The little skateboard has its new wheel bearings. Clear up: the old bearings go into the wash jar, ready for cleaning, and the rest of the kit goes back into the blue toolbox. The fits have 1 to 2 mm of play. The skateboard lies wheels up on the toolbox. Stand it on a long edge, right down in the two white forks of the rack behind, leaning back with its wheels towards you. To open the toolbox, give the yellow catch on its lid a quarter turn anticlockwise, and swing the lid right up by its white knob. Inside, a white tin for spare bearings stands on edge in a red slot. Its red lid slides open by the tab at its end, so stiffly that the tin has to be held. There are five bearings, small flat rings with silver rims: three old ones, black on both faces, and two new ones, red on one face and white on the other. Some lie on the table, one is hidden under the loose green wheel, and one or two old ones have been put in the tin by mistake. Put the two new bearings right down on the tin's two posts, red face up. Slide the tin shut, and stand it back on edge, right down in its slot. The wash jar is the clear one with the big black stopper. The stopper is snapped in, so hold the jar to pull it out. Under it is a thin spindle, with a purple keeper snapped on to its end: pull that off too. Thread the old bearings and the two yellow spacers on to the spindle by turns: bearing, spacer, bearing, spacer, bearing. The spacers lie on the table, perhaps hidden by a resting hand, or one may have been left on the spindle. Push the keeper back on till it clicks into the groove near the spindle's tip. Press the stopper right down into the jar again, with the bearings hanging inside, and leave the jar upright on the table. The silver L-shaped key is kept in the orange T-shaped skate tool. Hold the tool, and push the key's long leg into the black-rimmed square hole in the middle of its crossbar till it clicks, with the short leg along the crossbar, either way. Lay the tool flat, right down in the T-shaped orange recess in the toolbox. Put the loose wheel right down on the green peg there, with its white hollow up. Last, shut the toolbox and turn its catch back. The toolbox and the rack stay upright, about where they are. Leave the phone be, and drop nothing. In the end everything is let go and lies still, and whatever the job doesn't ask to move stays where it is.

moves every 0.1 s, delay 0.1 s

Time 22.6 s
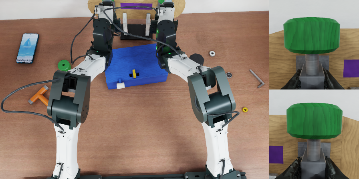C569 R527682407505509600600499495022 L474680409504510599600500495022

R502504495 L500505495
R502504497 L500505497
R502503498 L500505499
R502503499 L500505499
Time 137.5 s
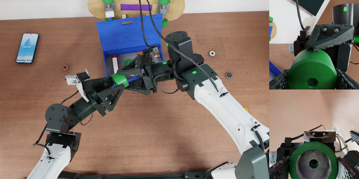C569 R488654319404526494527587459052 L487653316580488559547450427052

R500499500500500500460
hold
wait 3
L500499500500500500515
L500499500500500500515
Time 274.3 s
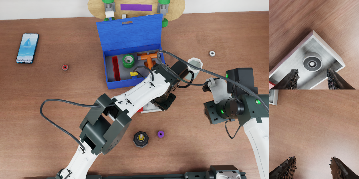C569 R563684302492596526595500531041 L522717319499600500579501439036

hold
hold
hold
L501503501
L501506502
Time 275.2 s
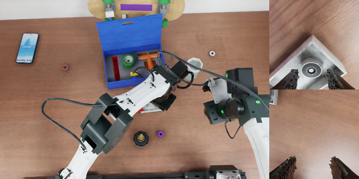C569 R563684302492596526595500531041 L522720320500600500579500439036

L499507500
L499504500
hold
hold
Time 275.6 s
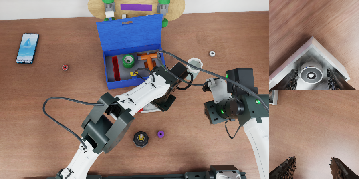C569 R563684302492596526595500531041 L522721320499600500579500439036

hold
L500501500500501500464
L500501501500501500464
L500500501500501500476
L500500501500501500476
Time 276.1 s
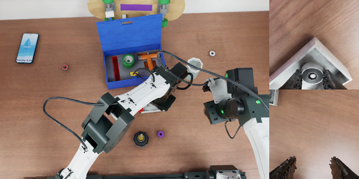C569 R563684302492596526595500531041 L522721320499600500579500439025

L500500501500501500476
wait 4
R508503502499504500500 L504495505502500498490
R516506504497508500500 L509490510504500497490
R523511506495513500500 L507475506503500497490
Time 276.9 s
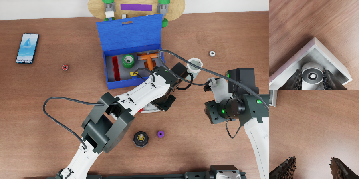C569 R565684302493596526596499526041 L523721320499600500579500439025

R527514507494515501500 L505461503503501497490
R524513507494513501500 L503456501503501497490
R524512506494513501500 L500453492504504496490
R524512507495513501500 L497448484505506495490
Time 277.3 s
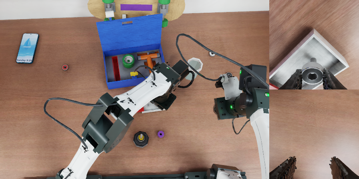C569 R574689304496598521599501511041 L522717319497600498578501438025

R525511508495514501500 L494446478505507495490
R525510508495515501500 L489451471504508496490
R526509510496515501500 L485458469502508497490
R528506512497515500500 L483460468501508499490
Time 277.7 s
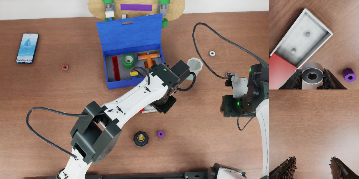C569 R582694305497599515600504495041 L519704311500600500573501432025

R529505513497515500500 L484459468502508498490
R529505514497515499500 L485459468502508497490
R529506513497515499500 L484460467502509498490
R531506513496516499500 L483463467502509498490
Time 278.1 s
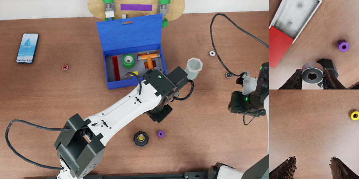C569 R589697307498599511598504481041 L514695302499600500568501427025

R533506513496517499500 L482466465501509498490
R531506513496516499500 L482469468501508498490
R533507513496517499500 L483474469501507498490
R534508513496517499500 L485479471501507498490
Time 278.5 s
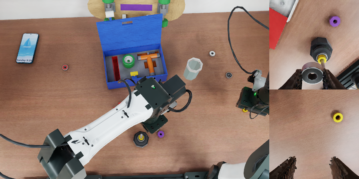C569 R599700310499600506593503463041 L508685291498600500561501420025

R529507511497515499500 L487484476501506498490
R522510509497512498500 L492495485501503497490
R518510509498509498500 L494504491501501498490
R516511509498508498500 L495508494
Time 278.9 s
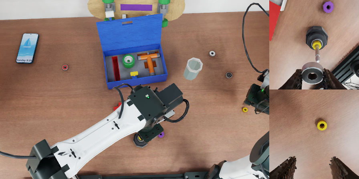C569 R606704312499600502587502451041 L505685286497600499557501418025

R513508507499506499500 L497504495
R509507506499504499500 L498498496501501497490
R507506506 L498495496502501497490
R506508506 L499494496502500497490
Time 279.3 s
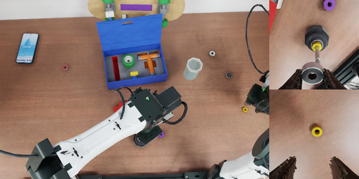C569 R608707312499600501585501448041 L505688286497600499557501418025

R505510504 L498493496502500497490
R504511502 L498492497502500497490
R502512500 L498492497502500497490
R501512498 L499493497501500497490
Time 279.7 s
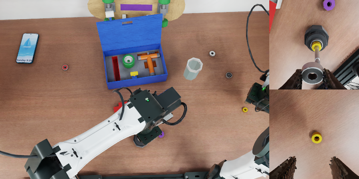C569 R610708314501600504585501447041 L505687285498600499556501417025

R500510497497501500500 L499496498
R500508497
R500507497497501500500
R500506497
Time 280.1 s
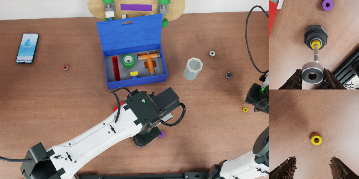C569 R609709314501600503585501447041 L505686285499600500556500417025

R500506498
R500506498
R500505499
R500502499
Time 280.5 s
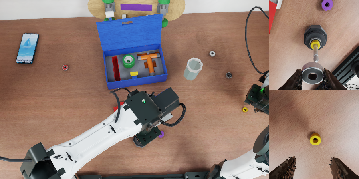C569 R610711313501600501584500447041 L505686285499600500556500417025

hold
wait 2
L500504499
L500506497
L499508496
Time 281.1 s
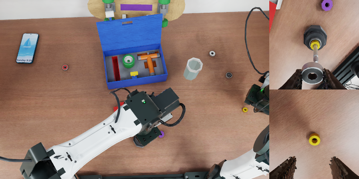C569 R610711313501600501584500446041 L505687285499600500556500417025

L500505497
L501505496
L501506495
L501507494
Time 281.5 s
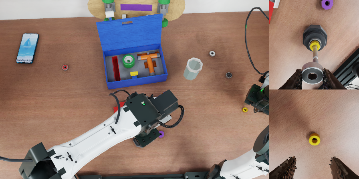C569 R610711313501600501584500446041 L504689284500600500556500417025

L501505496
L501502497
L501500498
L501500498
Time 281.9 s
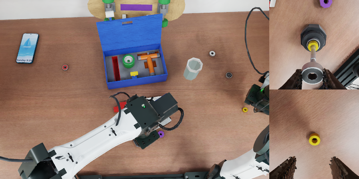C569 R610711313501600501584500446041 L504691283499600499555500417025

hold
hold
hold
hold
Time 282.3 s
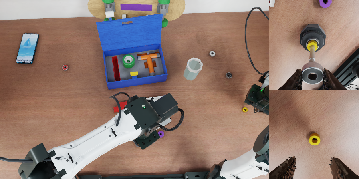C569 R610711313501600501584500446041 L504691283499600499556500417025

hold
hold
L500503501
L500506501
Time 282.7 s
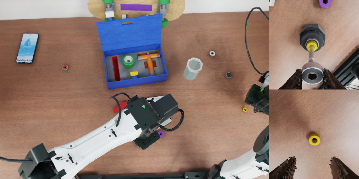C569 R610711313501600501584500446041 L505691283500600500556500417025

L500507501
L499508501
L500508501
L499509501
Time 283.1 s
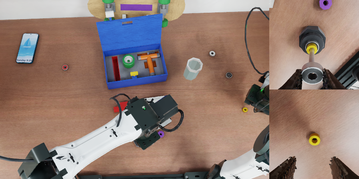C569 R610711313501600501584500446041 L505693283500600500556500417025

L499509501
L499510500
L499510500
L498511500
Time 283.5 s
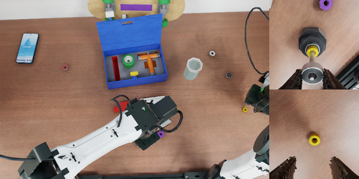C569 R610711313501600501584500446041 L505695283501600500556500417025

L499511500
L499510500
L499511500
L499512500
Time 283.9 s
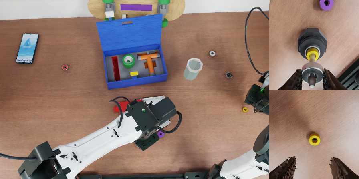C569 R610711313501600501584500446041 L505697283501600501556500417025

L498512500499500503490
L498512500499500503490
L499513500499500503490
L499514500499500503490
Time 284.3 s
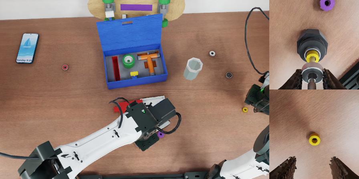C569 R610711313501600501584500446041 L505699283502600501557500418025

L498515500499500503490
L498516500499500504490
L497516500498501504490
L498513500499501504490
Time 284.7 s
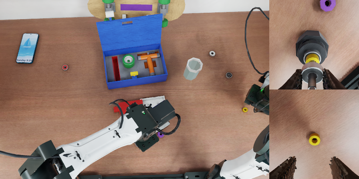C569 R610711313501600501584500446041 L505702283502600501557500418025

L498510500499501503490
L498508501499501503490
L498507501499501503490
L498507501499501503490
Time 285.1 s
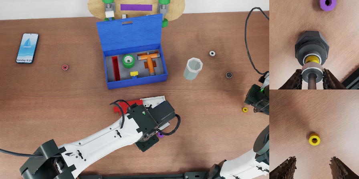C569 R610711313501600501584500446041 L505703283501600501557500418025

L498507501499501503490
L498506501
L499504501
L499502501
